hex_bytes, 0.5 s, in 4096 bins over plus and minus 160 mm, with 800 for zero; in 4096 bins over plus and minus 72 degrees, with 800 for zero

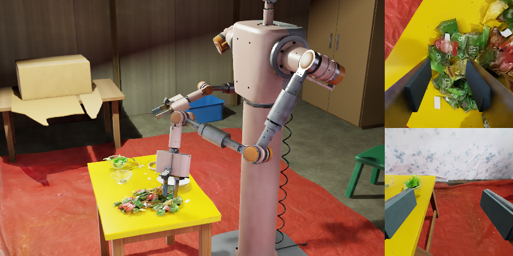R -178 715 2167, -89 34 -31, -32 1 95, 78. L -85 833 1550, -9 95 -31, -82 10 56, 39. Camera 893, 0 34 94, 100 0 0

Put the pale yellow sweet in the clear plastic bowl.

80080080080080080000077589092C8057F97ED7E0
